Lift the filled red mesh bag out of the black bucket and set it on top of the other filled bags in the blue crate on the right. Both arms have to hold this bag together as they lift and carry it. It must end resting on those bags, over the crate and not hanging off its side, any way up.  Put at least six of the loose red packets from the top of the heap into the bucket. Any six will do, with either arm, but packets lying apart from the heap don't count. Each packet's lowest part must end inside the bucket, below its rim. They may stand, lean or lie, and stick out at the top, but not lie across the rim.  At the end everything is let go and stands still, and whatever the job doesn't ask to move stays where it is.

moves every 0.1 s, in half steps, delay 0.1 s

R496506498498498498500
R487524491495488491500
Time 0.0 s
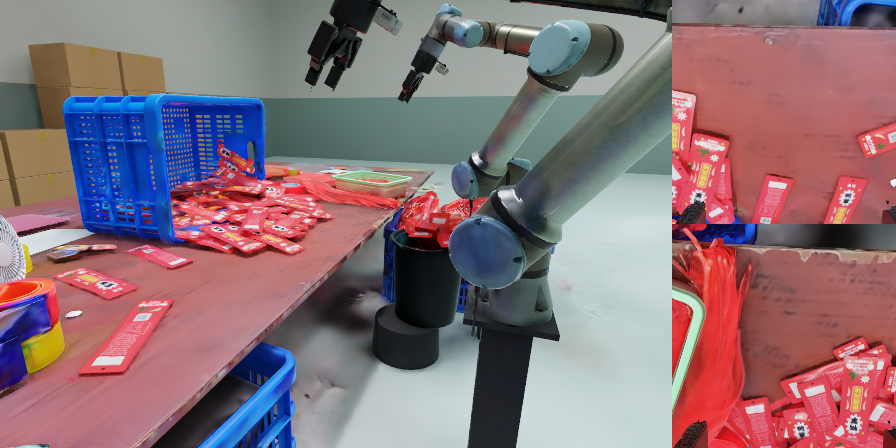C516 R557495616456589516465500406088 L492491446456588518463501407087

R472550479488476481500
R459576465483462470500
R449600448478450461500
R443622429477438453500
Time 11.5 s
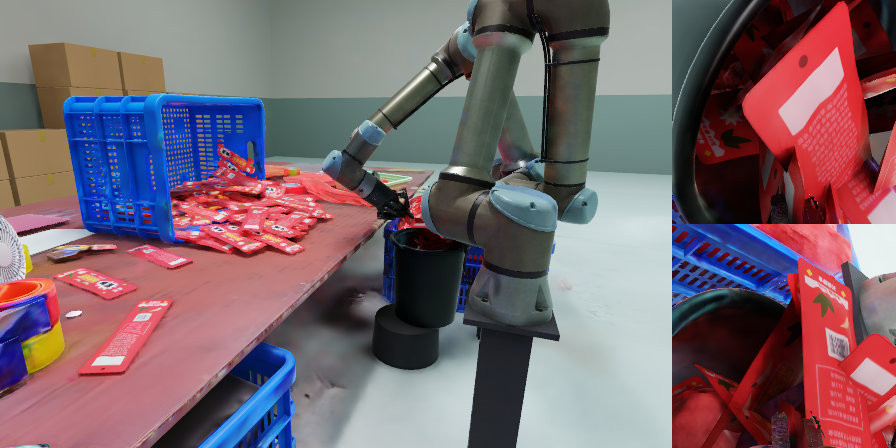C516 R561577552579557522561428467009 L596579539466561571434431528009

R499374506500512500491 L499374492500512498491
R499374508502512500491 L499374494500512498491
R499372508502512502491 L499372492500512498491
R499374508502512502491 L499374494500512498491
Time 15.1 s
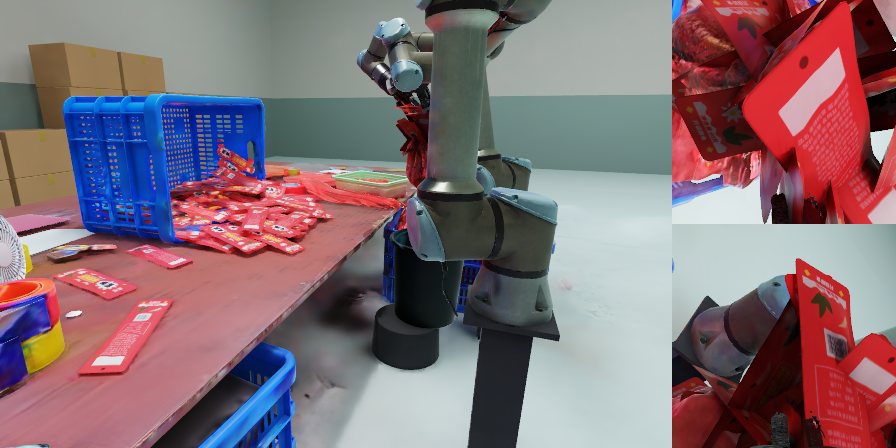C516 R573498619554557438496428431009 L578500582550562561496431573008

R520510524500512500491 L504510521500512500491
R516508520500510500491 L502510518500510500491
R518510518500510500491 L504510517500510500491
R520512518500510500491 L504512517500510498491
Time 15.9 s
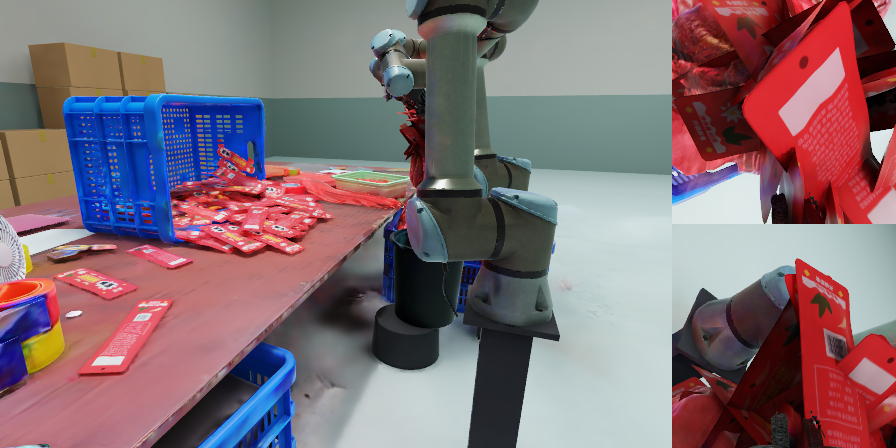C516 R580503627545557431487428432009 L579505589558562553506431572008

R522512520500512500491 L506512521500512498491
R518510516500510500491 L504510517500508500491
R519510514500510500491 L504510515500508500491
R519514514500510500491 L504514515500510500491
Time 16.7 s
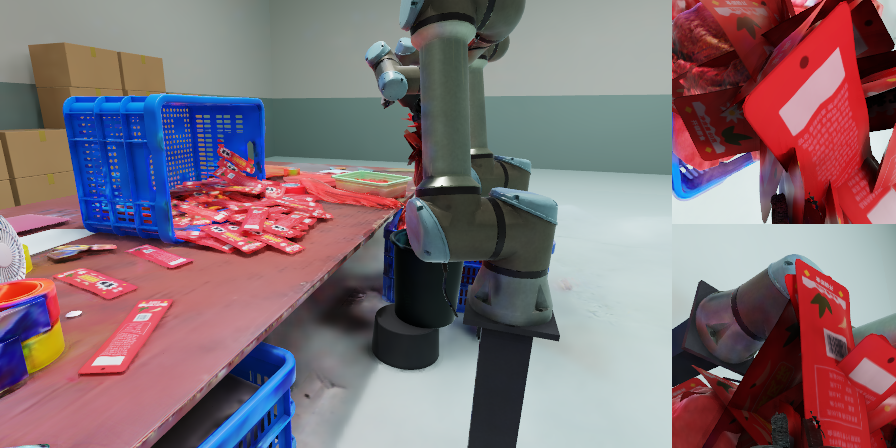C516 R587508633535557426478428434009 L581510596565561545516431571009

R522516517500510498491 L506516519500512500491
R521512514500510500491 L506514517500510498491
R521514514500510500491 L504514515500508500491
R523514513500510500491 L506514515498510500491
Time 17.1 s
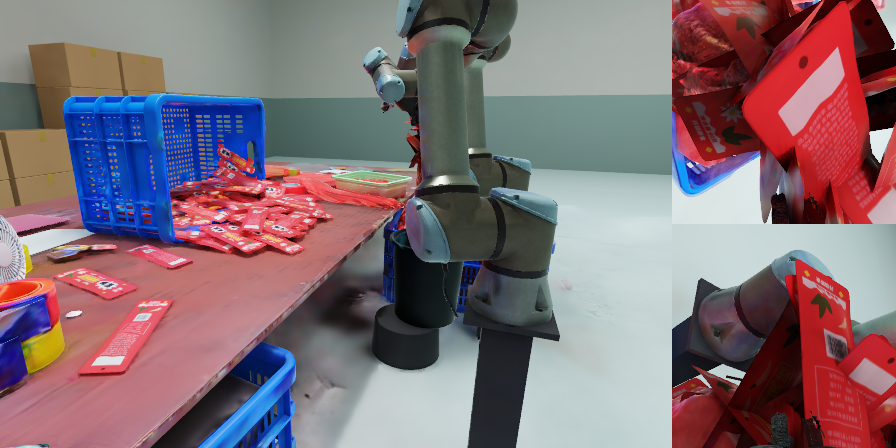C516 R591511636531557424473428436010 L582513599567561541520431570009

R525518515500510500491 L508518517498512500491
R525518515502510500491 L510518517500512500491
R525516515502512500491 L510518517500510500491
R525516513502512500491 L510518517500510500491
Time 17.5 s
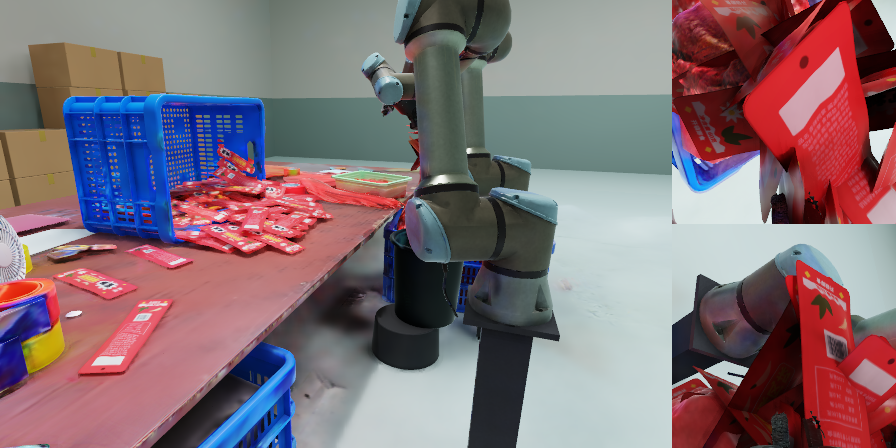C516 R595515638525557422469428438009 L584516602570562536525431568009

R525516513500512500491 L508518517500510500491
R521514512500510500491 L506516515500510498491
R523514513500510500491 L506514517500510500491
R523518513500510500491 L508516517498512500491
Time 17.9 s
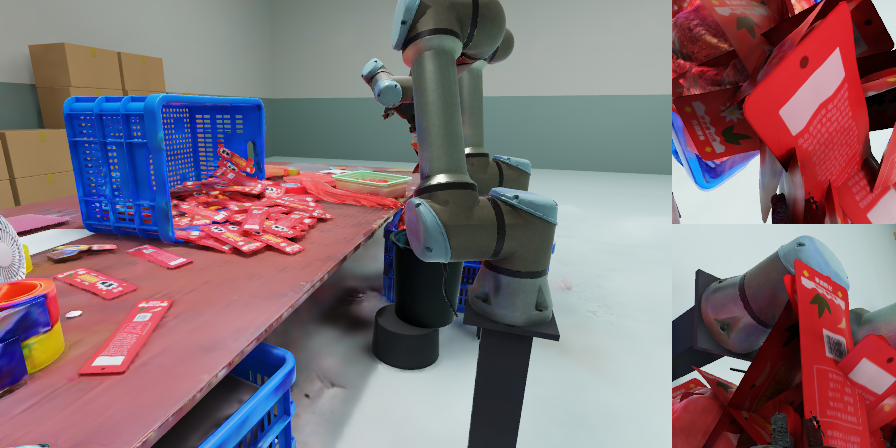C516 R598517641520557420465428440009 L585519605572561532529431566009

R525520513500510498491 L510518519500512500491
R525518513500510498491 L510518519500512498491
R525518513500512500491 L510518519500510498491
R525518513500512500491 L510518519500510500491
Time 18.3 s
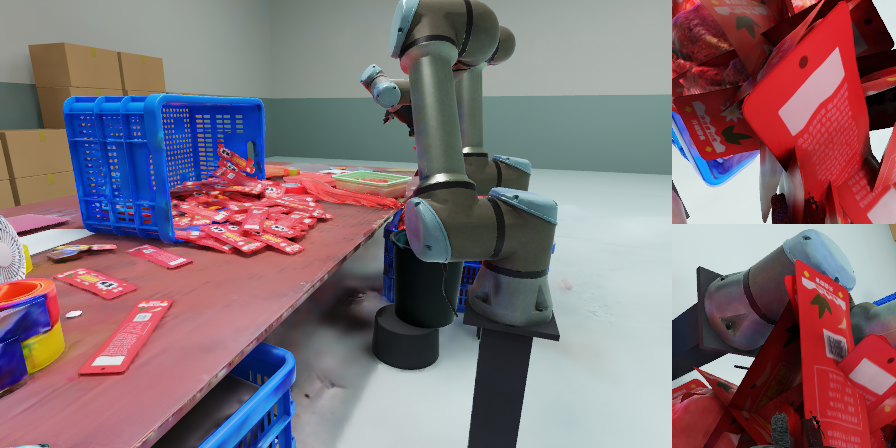C516 R603521643515557419461428443009 L587523609575561526534431564009

R525518513500512500491 L508518517500510500491
R521516510500510500491 L508516515500510500491
R523516511500510500491 L508516517500510500491
R523518511500510500491 L508518519500510500491
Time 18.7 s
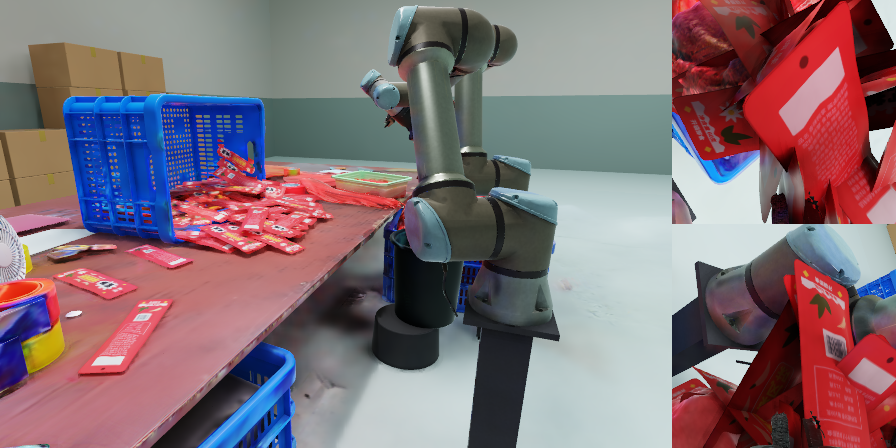C516 R607524645509557418457428446009 L589526612576561522538431562009

R525520513500510500491 L510520519500512500491
R525518511500510500491 L510520519498512500491
R525518513500510500491 L510518519498512500491
R525518511500512498491 L510518519500510500491
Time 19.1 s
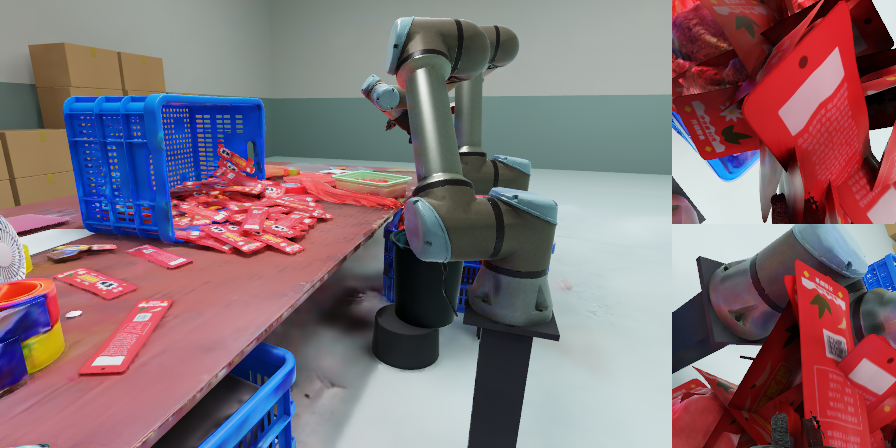C516 R610527647504557418454428448009 L590529615577562516542431559009

R523520511500512498491 L510520519500510500491
R519516510500510500491 L506516517500508500491
R517518510500508500491 L506518517500508498491
R517520508500508500491 L506520515500508498491
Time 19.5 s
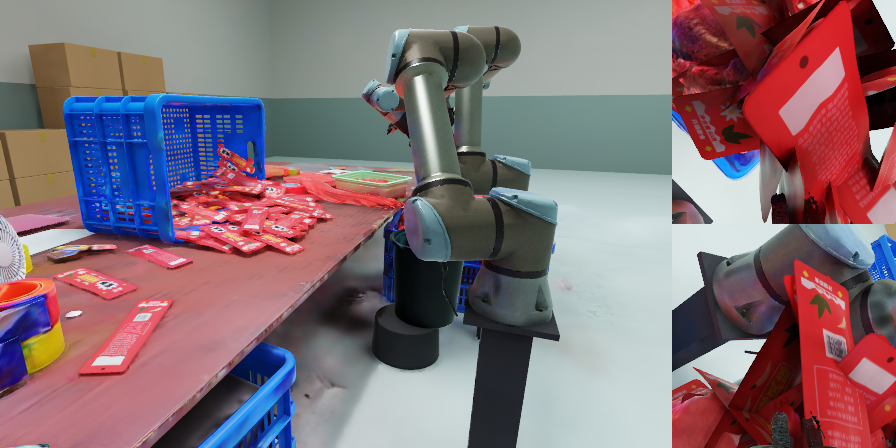C516 R614531649498557418450428452009 L592533618578562511546431556009

R521524508500508500491 L508526515500510500491
R519524508500508500491 L508524515500508500491
R519526508500508500491 L508526517500508500491
R519526508500510500491 L506526517500508500491
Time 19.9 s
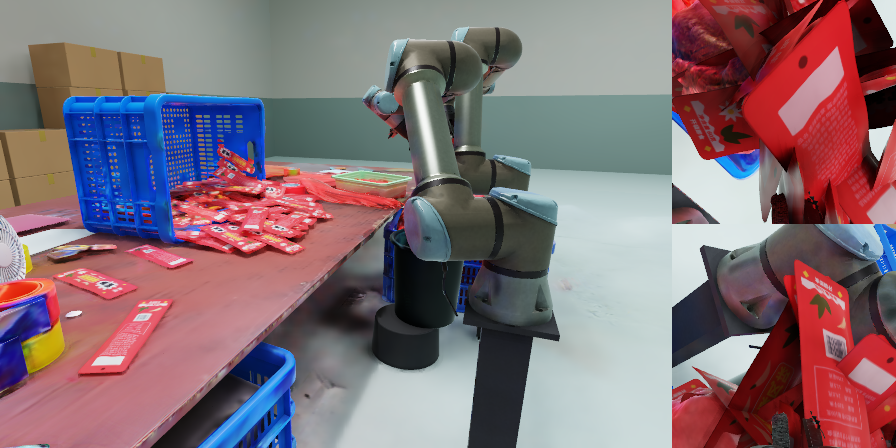C516 R617536651494557418448428454009 L594537621579561507549431553009

R519524508500510500491 L506524517500508500491
R515524506500508500491 L505526513500508500491
R511528505 L505528511
R512530503500504500491 L505530509500504500491
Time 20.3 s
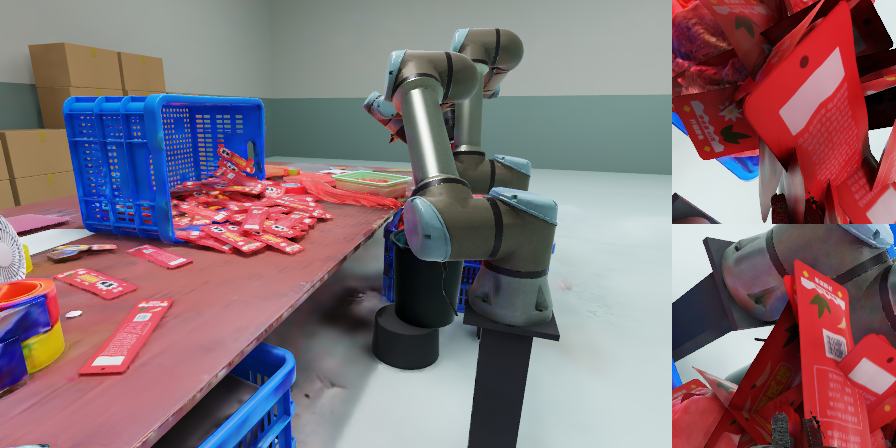C516 R620541652489557418445428457009 L595542624579561503552431551009

R512530503 L505530509500504500491
R512530503500506500491 L505530509
R510528505 L503530508500506500491
R510526503500506500492 L503528508
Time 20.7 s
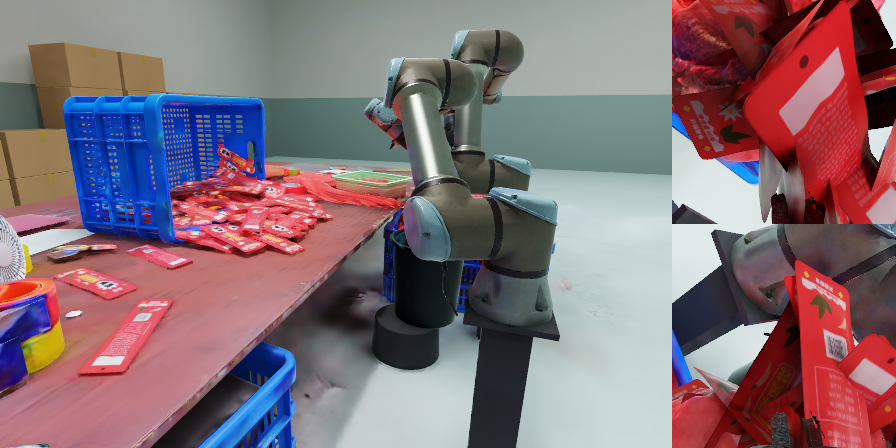C516 R622546653487557419444428459009 L596548625579561501553431550009

R506516503 L501518506
R504516500 L500516502
R502516500 L500518502
R502522500 L500522502
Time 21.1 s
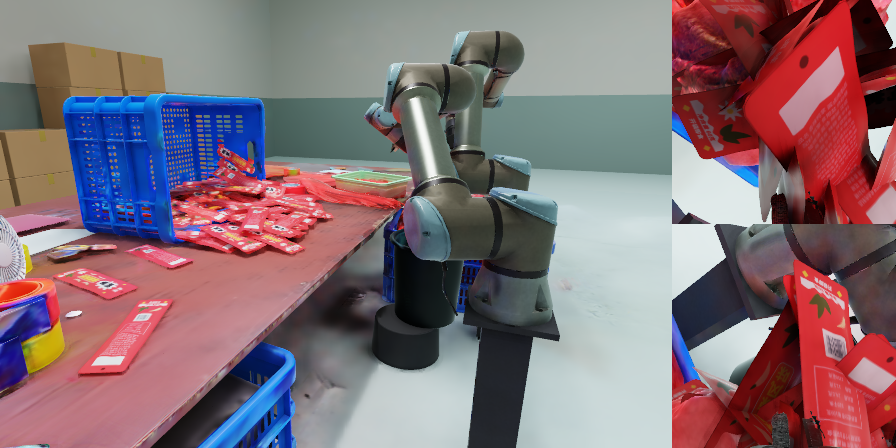C516 R623550653486557419444428459009 L596551626579561500554431549009

R502518500 L500520502
R502516498 L500518500
R502514498 L500516500
R504514498 L500516500
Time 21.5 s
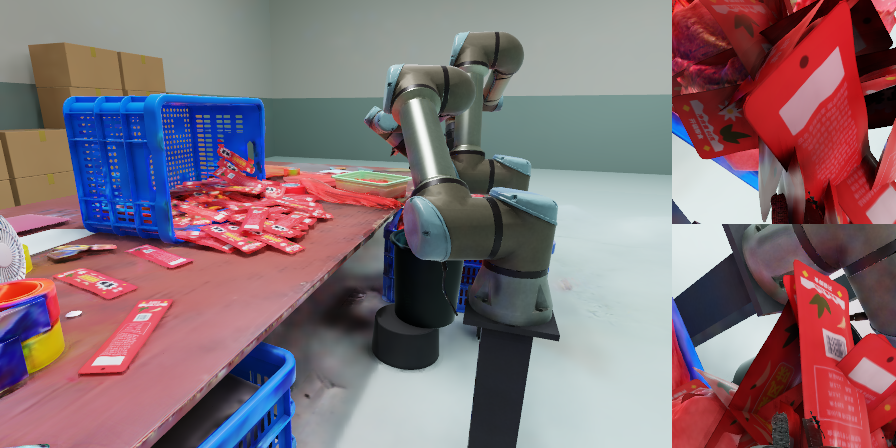C516 R623553653486557419444428459009 L596555626579561500554431549009

R502512500 L500514502498502500491
R502510500 L500512502
R502510500 L500510502
R502508498 L500510500
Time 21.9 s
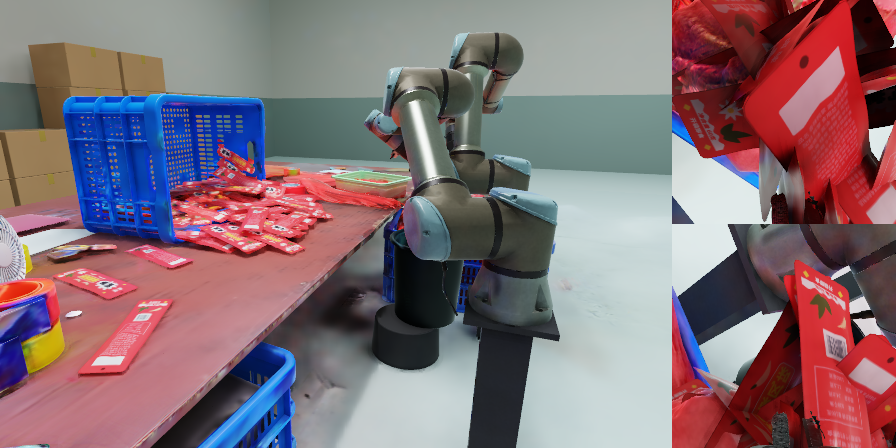C516 R623555653486557419444428459009 L597556626579561499554431549009

R502508498 L500510500
R502506498 L500508500
R502506498 L500508500
R502506500 L500508500
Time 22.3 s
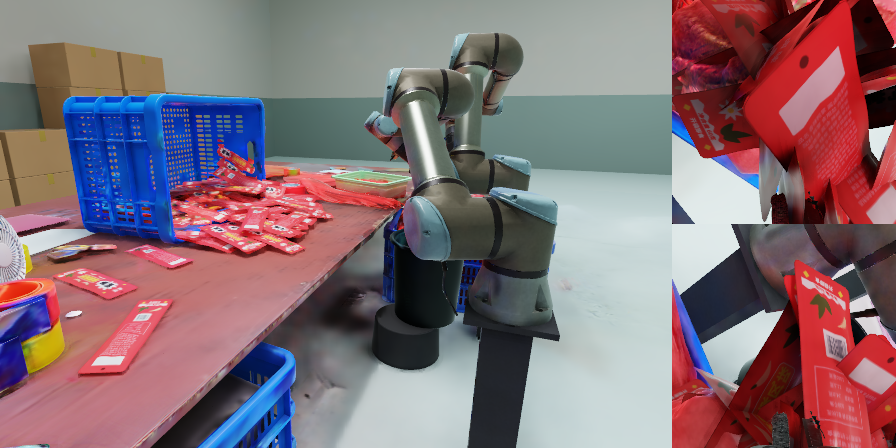C516 R623556653486557419444428459009 L597558626579561499554431549009

R502506500 L500506500
R502504500 L500506502
R502504498 L500506502
R502504498 L500506500
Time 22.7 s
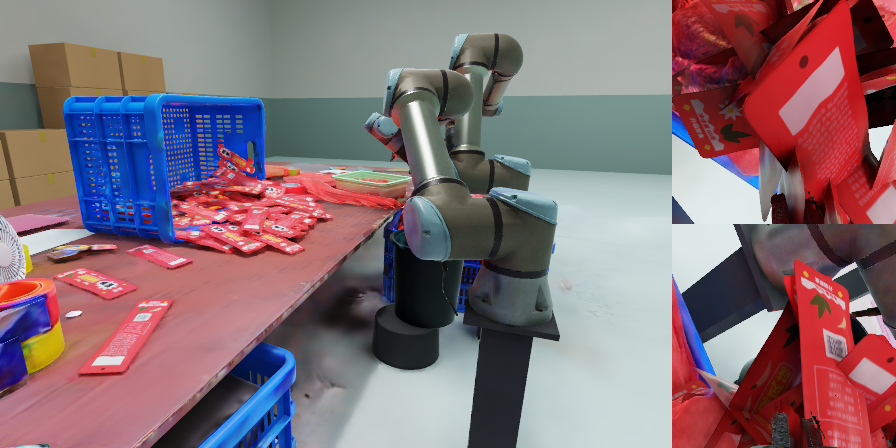C516 R623558653486557419444428459009 L597559626579561499554431549009

R502506498 L498506500
R502504498 L500506500
R502504500 L498506502
R502504500 L500506502
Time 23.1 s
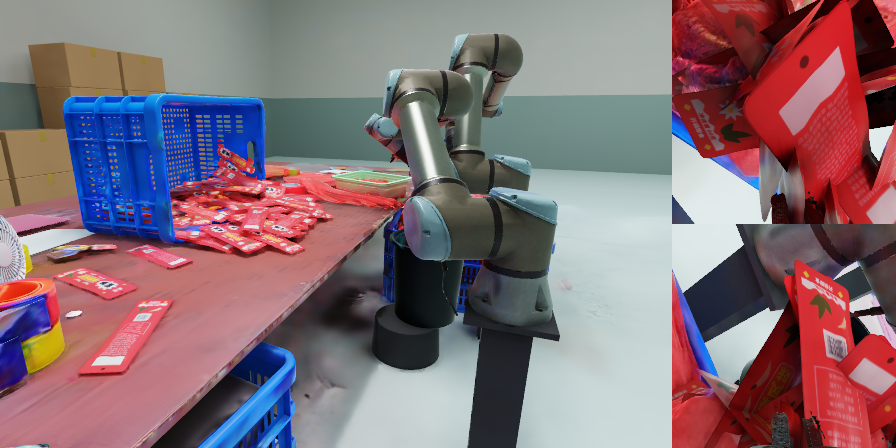C516 R623559653486557419444428459009 L597560626579561499554431549009

R502506498 L500506500
L498504500
hold
hold
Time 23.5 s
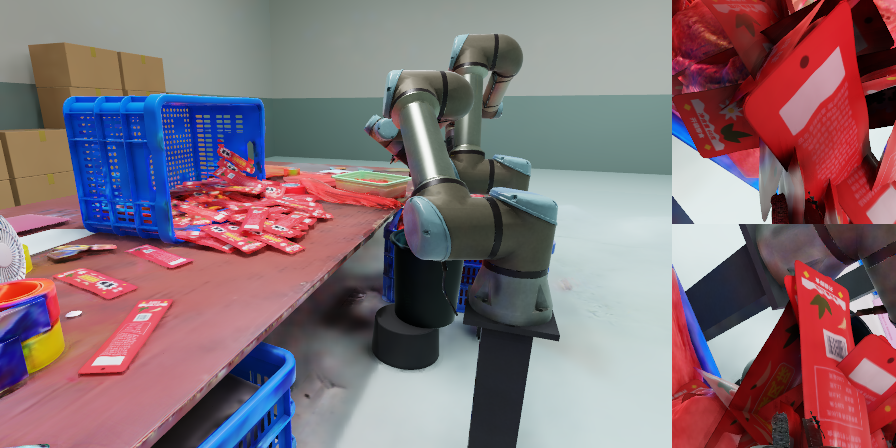C516 R623560653486557419444428459009 L597561626579561499554431549009

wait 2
R500500500 L498502500
R500502498 L498504500
R500504498 L498504500
R500504498 L498506500
R500504498 L498506500
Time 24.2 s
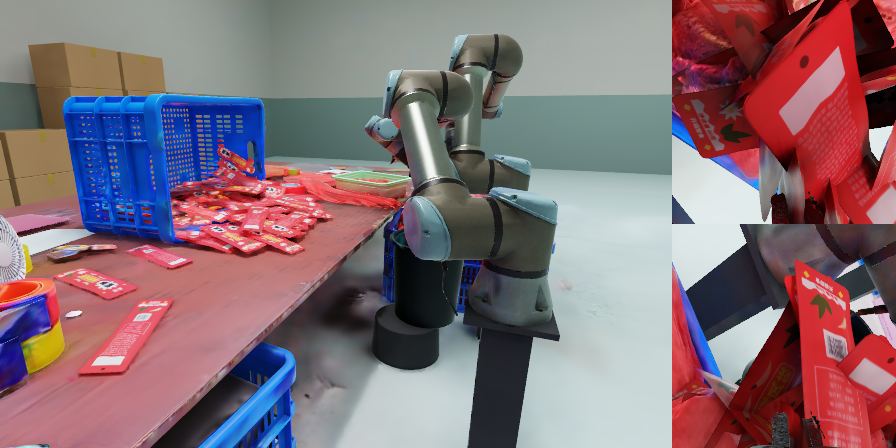C516 R623560653486557419444428459009 L597562626579561499554432549009

R500504498 L498506500
R500504498 L498506500
R500504498 L498506500
R500504498 L498506500
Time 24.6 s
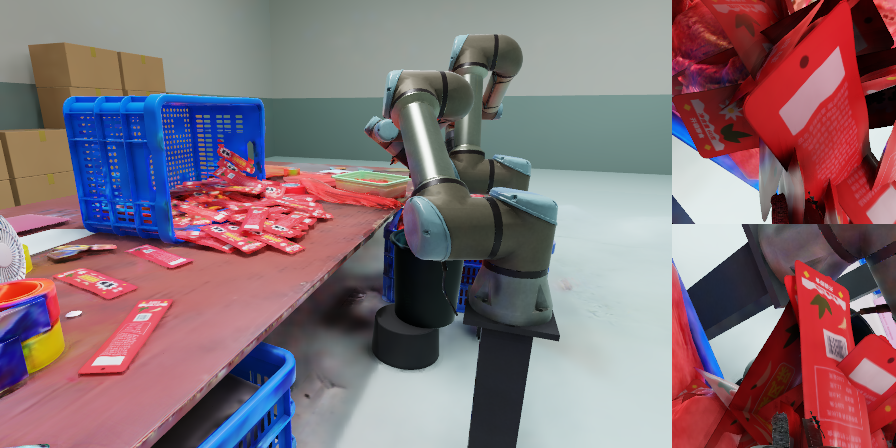C516 R623561653486557419444428459009 L597563626579561499554431549009

R500504498 L498504500
R500504500 L498506500
R500504500 L498506500
R500504500 L498506500
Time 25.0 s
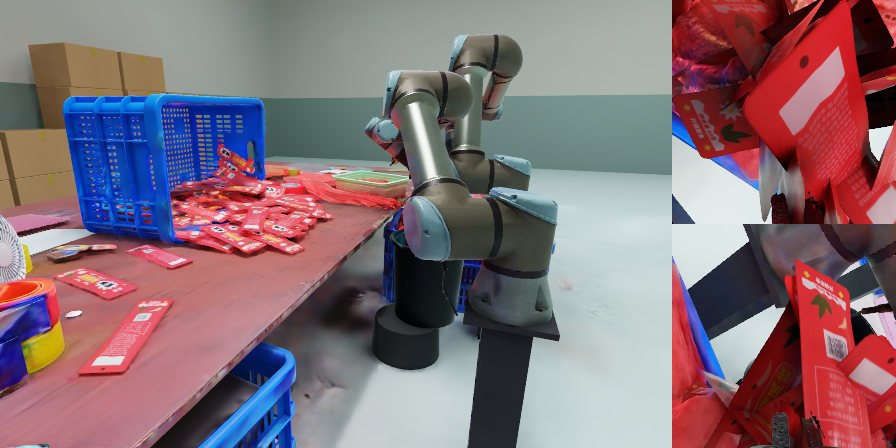C516 R623562653486557419444428459009 L597563626579561499554431549009

R500506498 L498508500
R500500500 L500500500
R500500500 L500500500
hold
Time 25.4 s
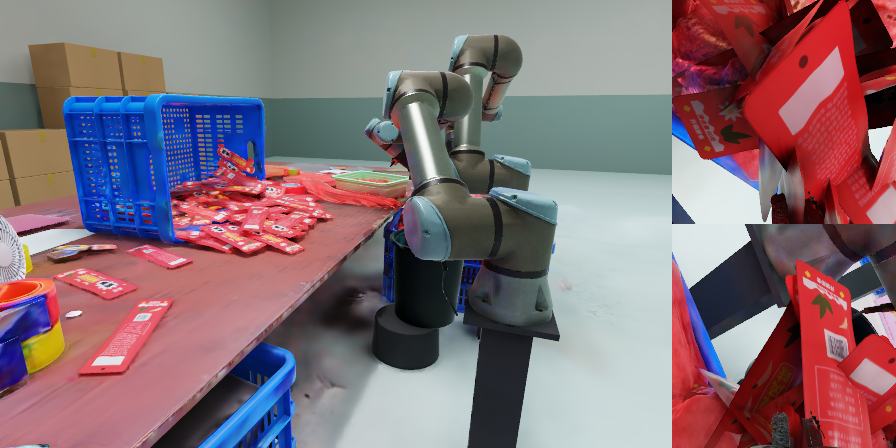C516 R623562653486557419444428459009 L597564626579561499554431549009

hold
hold
R500500500500500500528 L500498500500500500527
R500500500500500500528 L500498500500500500527
R500500500500500500528 L500498500500500500527
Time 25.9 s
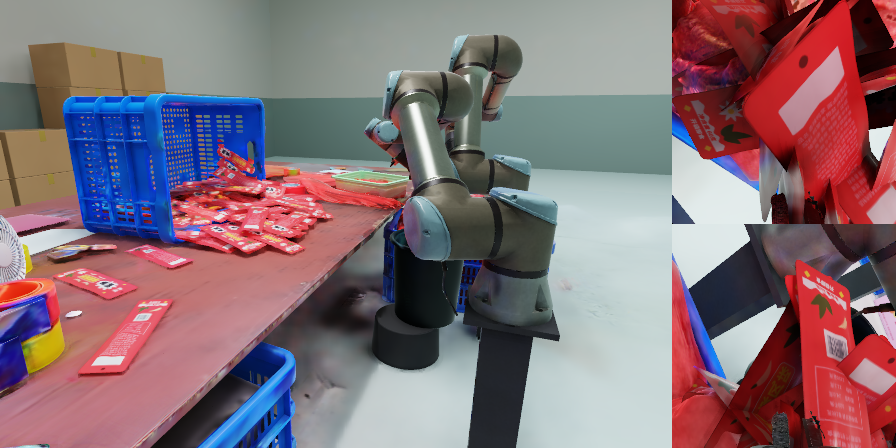C516 R623562653486557419444428459021 L597564626579561499554432549018

R500498500500500500516 L500498500500500500517
L500498500500500500506
hold
hold
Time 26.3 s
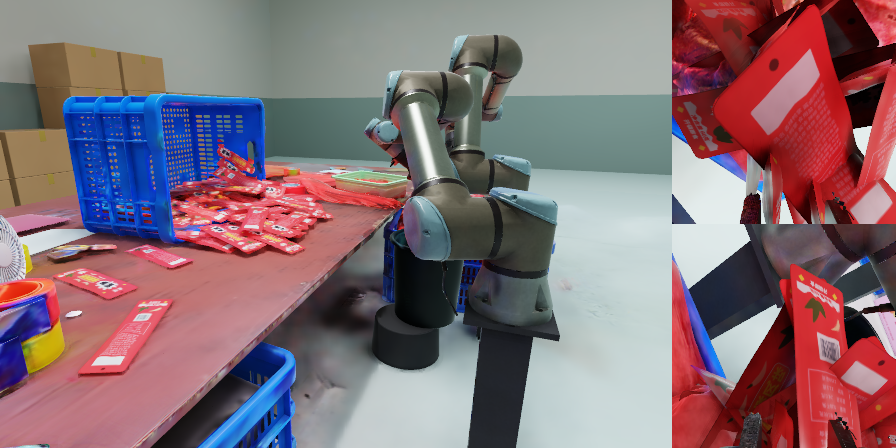C516 R623562653486557419444428459037 L597564626579561498554432549035

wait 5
R511472531 L464470500500498500500
R521446565500502500500 L428440498500496500500
R549428552500512500505 L413420489496484496505
R569430512498522500505 L426424478491472493505
R589428475500530500510 L437426469487460491510
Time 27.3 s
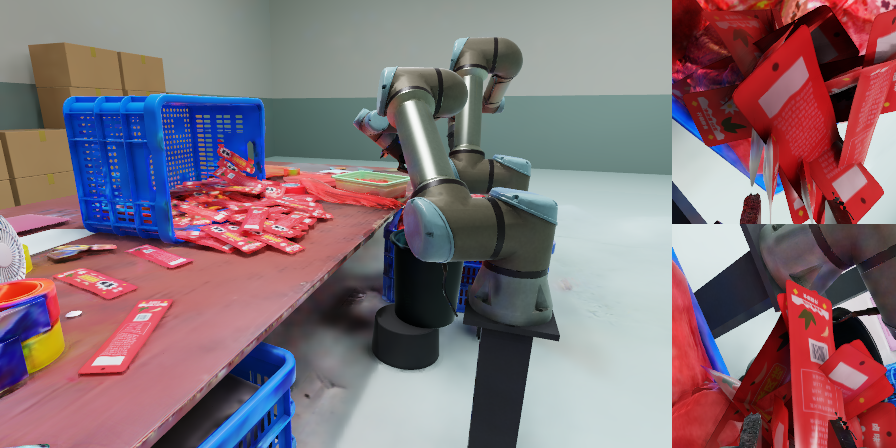C516 R631551660481557420441428463041 L584552624580560504548432555040

R592426472500530500505 L437426469487458493506
R594428468500530500510 L439426467487458491511
R594428468500530500505 L439426467487458491506
R596428468500530500510 L439426465487458491510
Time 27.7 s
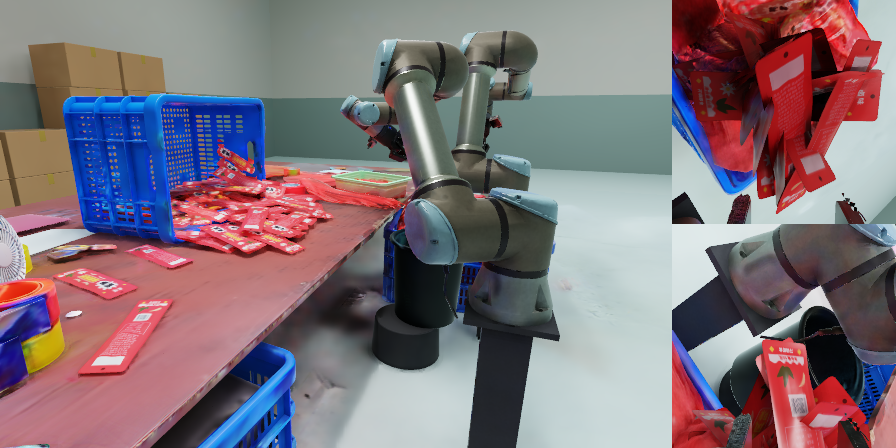C516 R648538655466557425435428475052 L572538618580556521527435571051

R596426468500530500505 L437426465485458492505
R594428468500530500510 L437426467485458490510
R594426468500530500505 L437428467487458491506
R594428468500530500510 L437428467487458491511
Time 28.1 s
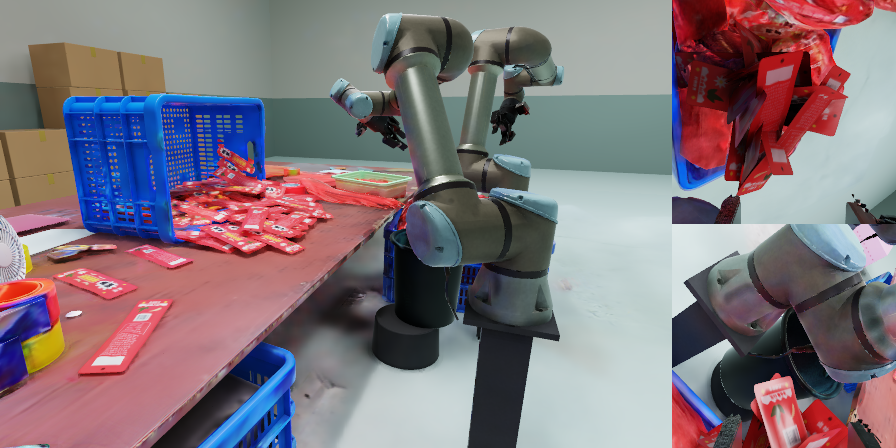C516 R665524649452557433431428488063 L561525612575555537503441581061

R596428468500530500505 L437428465487458493506
R596428468500530500510 L437428465485458492510
R596426468500530500505 L437428465487458493505
R596428470500530500510 L437428467487458491510
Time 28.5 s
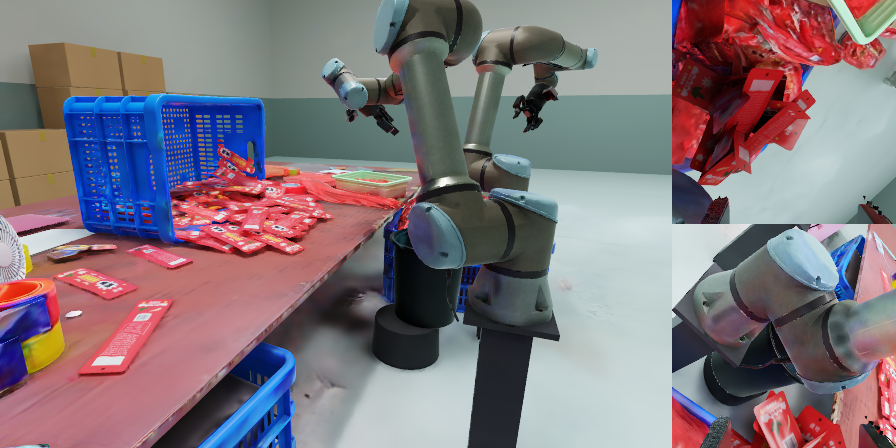C516 R681512644442557442430428500070 L551513607567555549481448583069

R596430470500530500505 L437430467487458491506
R596430470500530502510 L437430467487458491511
R596430470500530502505 L437430465487458491505
R596430470500532502510 L437430465487458491510
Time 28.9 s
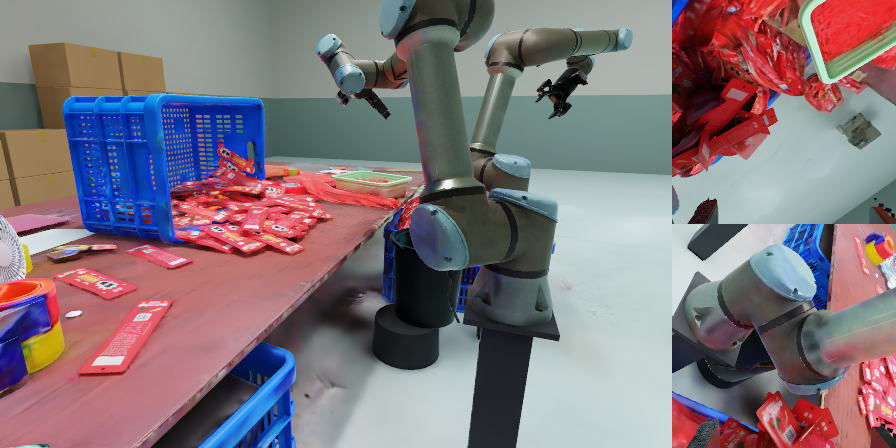C516 R700497638430557456432428514082 L538498600554556563454457578082

R596430470500532500505 L435428465485458490505
R560458480500520500505 L458456477490472495505
R527484493500508500500 L483480490496488498500
hold
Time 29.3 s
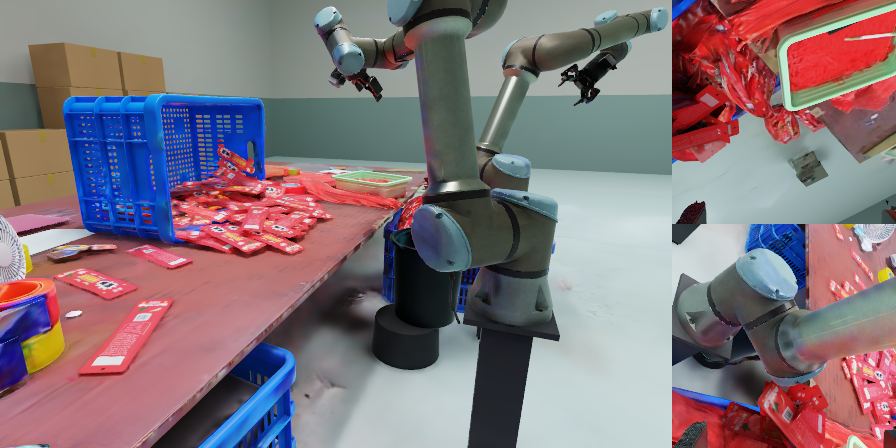C516 R712488634425557466435428523088 L530488595543558569438464570087

hold
hold
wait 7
L468528499496492500500
L384596489488472497500
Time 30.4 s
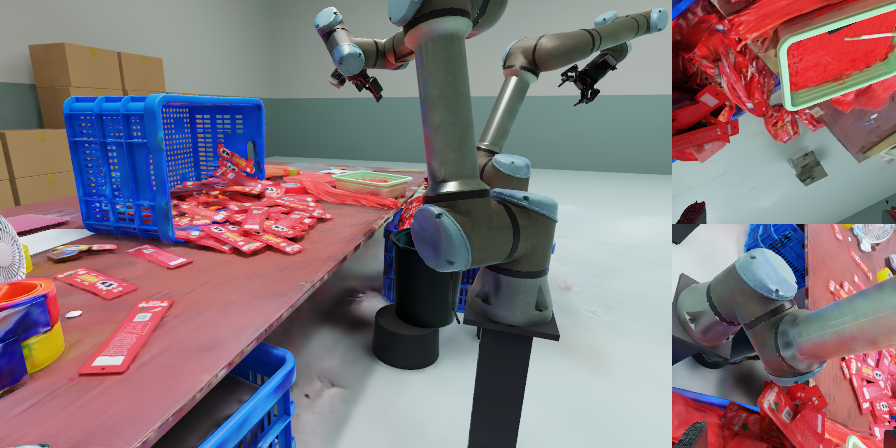C516 R712488634425557466435428523088 L529489595543558568438465570087

L271688459479446492500
L317650462485456492500
L279688420481444490500
L239734363477428487500
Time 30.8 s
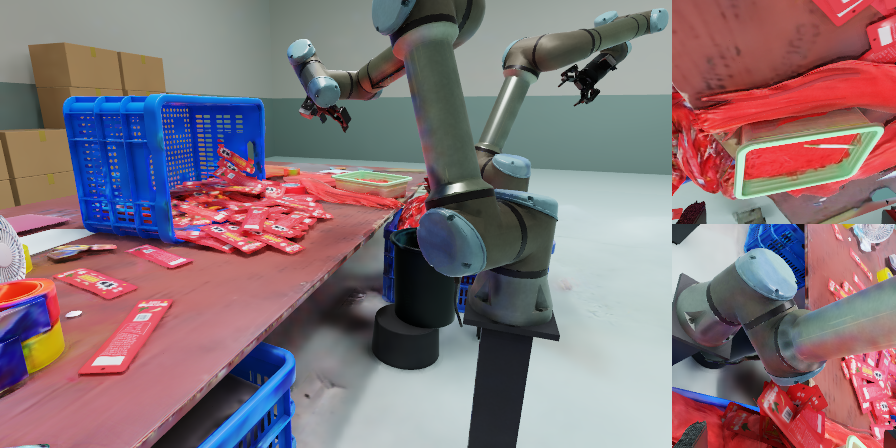C516 R712488634425557466435428523088 L499515590528564572420474554087

L270708373479438488500
L302698342481440488500
L316702309481436486500
L341674330485444488500
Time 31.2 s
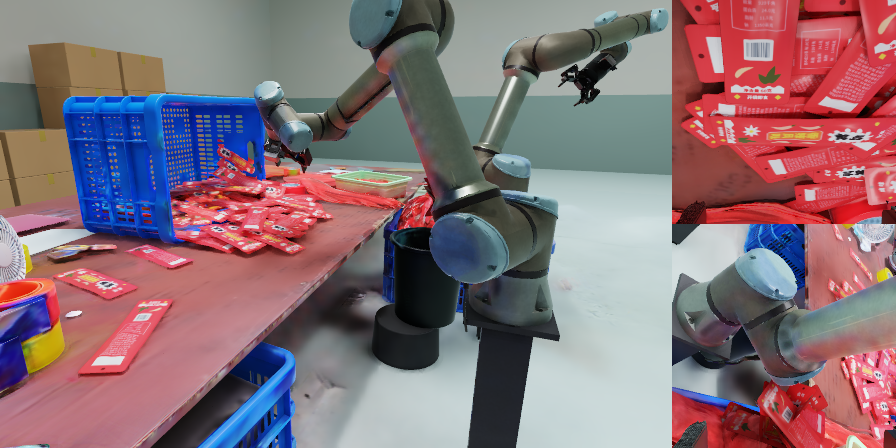C516 R712488634425557466435428523088 L452560557500573568402487514087

L396626360489458491500
L438582403494472495500
L449570416494476495500
L488516481498494500500
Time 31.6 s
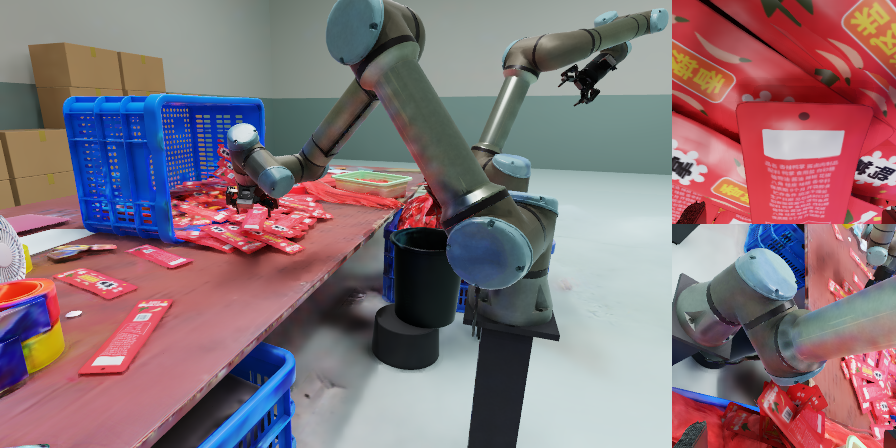C516 R712488634425557466435428523088 L437579537489577563401492493087

hold
hold
hold
hold
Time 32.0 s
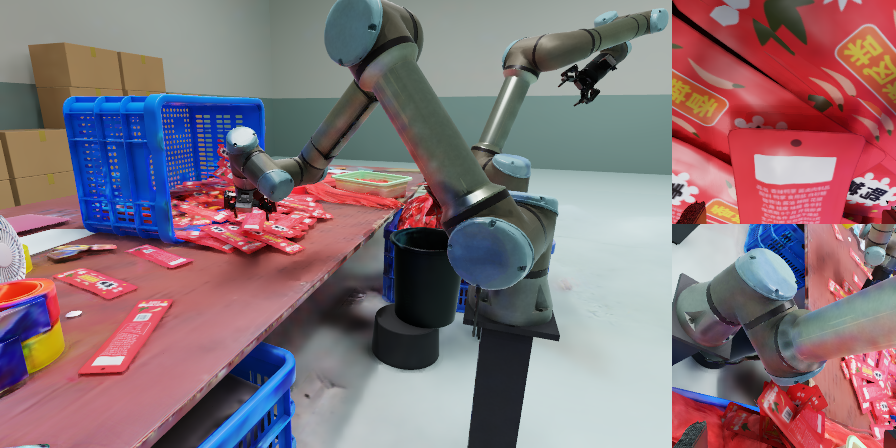C516 R712488634425557466435428523088 L437579537490577562401492493087

L498510500
L498522500502502500500
L498524500
L498526500500504500500
L496528500
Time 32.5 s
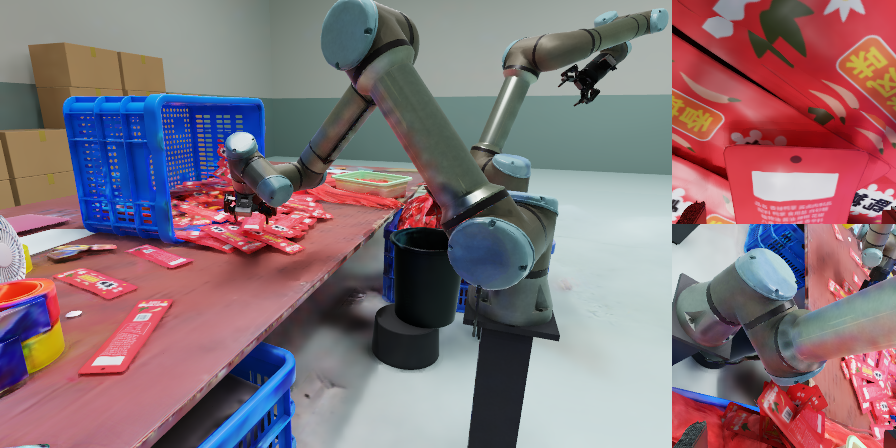C516 R712488634425557466435428523088 L437582537490577563400492494087

L498526500
L498518498
L500510500
L500512500
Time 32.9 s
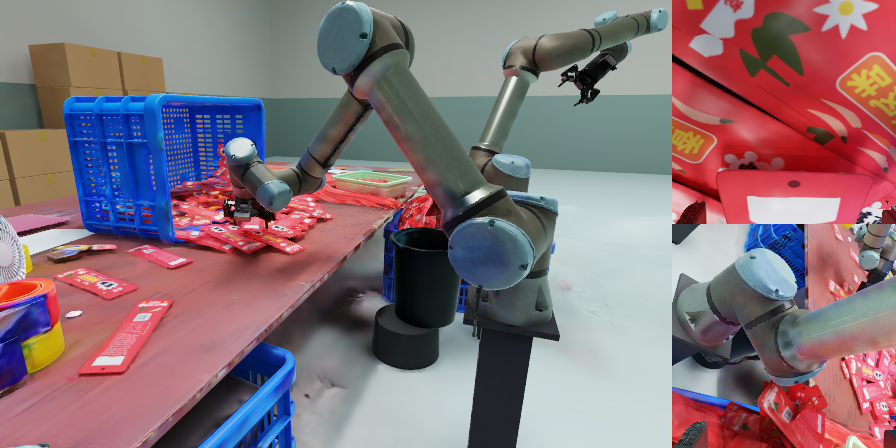C516 R712488634425557466435428523088 L436586537490577563400492495087

L500510500
L500510500
L500508500
L502506498500502500460
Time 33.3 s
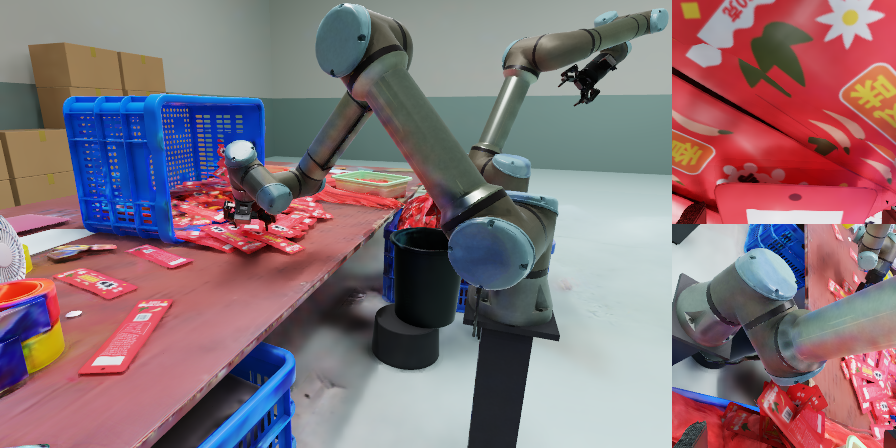C516 R712488634425557466435428523088 L436587537490577563400492495087

L500504498500502500460
L500502498500502500460
L500502500500500500460
L500502500500500500462
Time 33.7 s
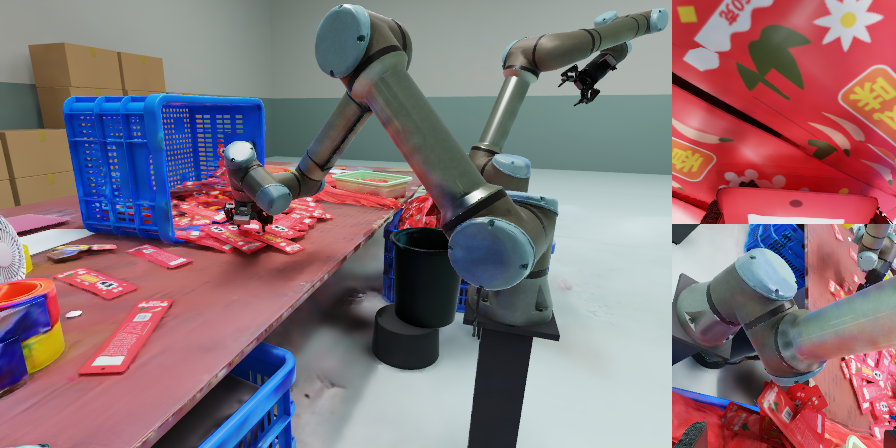C516 R712488634425557466435428523088 L436587537491577563400491496067

L500502500500500500462
L502502500500500498462
L502502500
hold
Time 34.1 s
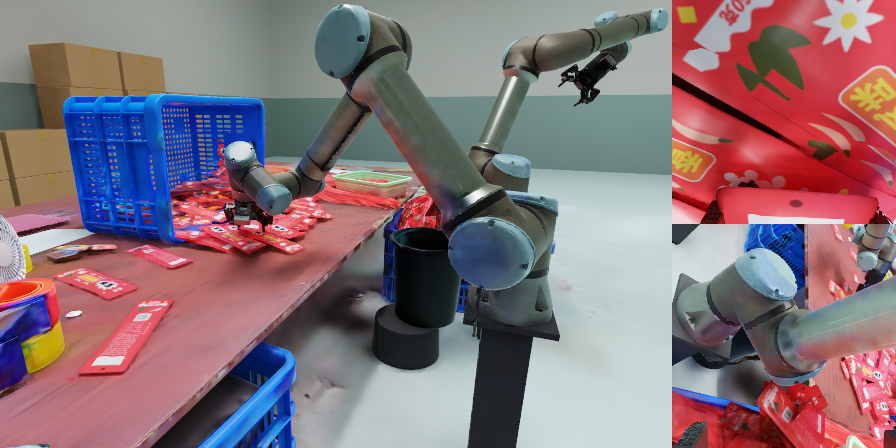C516 R712488634425557466435428523088 L436587537491577563400492496067

hold
hold
L508466497498500500490
L517430496496500500490
L541406490490500499490
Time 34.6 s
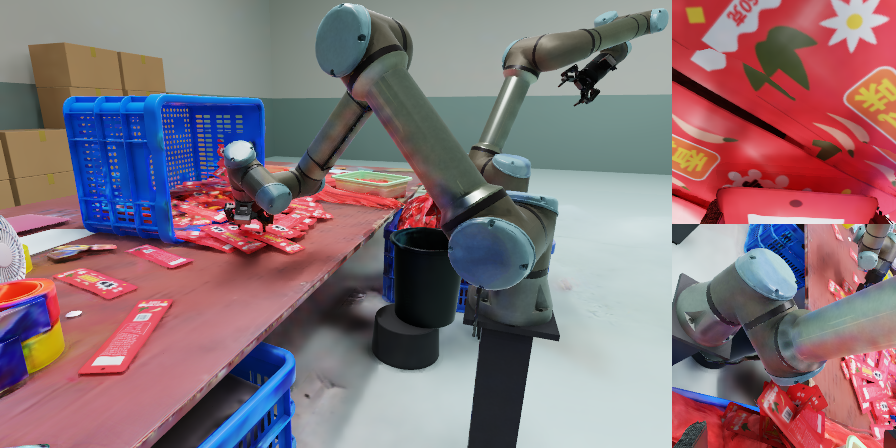C516 R712488634425557466435428523088 L438583536492578562400493496067

L562410487486498498490
L587418479480498498490
L597422478480498498490
L603426477478500498490
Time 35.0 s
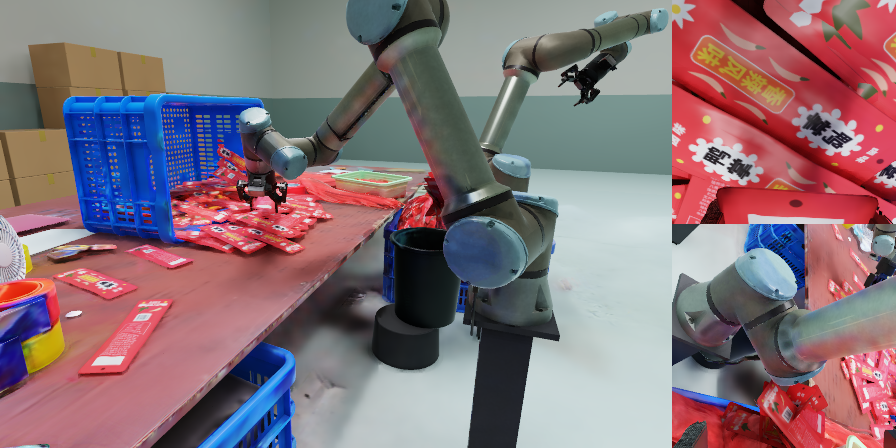C516 R712488634425557466435428523088 L452568533493585553400494496067

L605426477478500498490
L603426475478500498490
L605426475478500496490
L603426475478498496490
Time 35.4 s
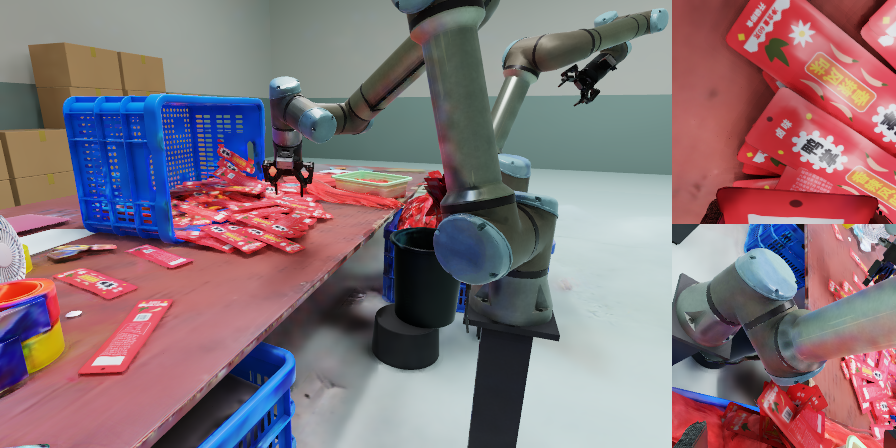C516 R712488634425557466435428523088 L471556528495592540400496496067

L605426477478498496490
L603426475478498498490
L605426475476500497490
L603426475476500497490
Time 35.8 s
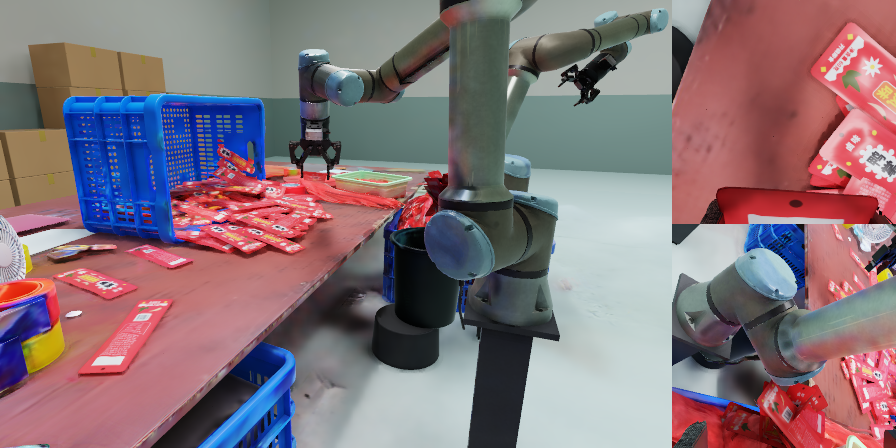C516 R712488634425557466435428523088 L488545524497596527400498496067

L603426477478500496490
L603426477480498496490
L605426477478498496490
L605426477478500498490
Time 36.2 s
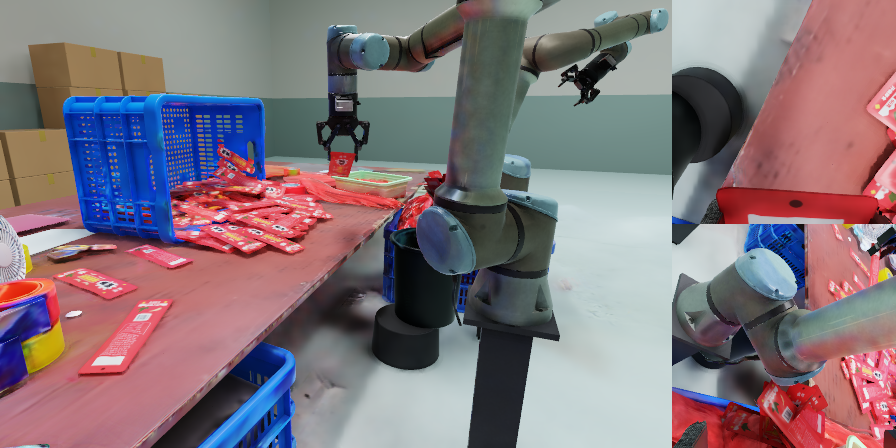C516 R712488634425557466435428523088 L510530519500599511400501495067

L603426475478500498490
L603426475478500498490
L603426475478498496490
L605428477478500496490
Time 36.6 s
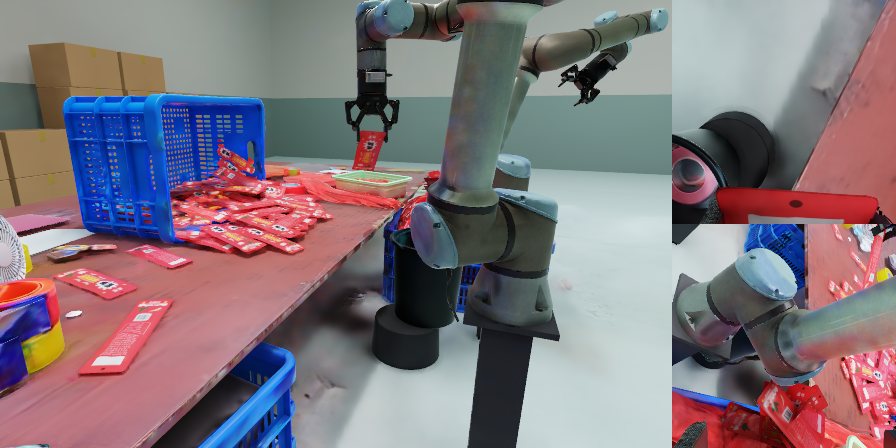C516 R712488634425557466435428523088 L529518515503600495400503495067

L603428475478498496490
L605428475478500496490
L605426475478498496490
L566452485488500497490
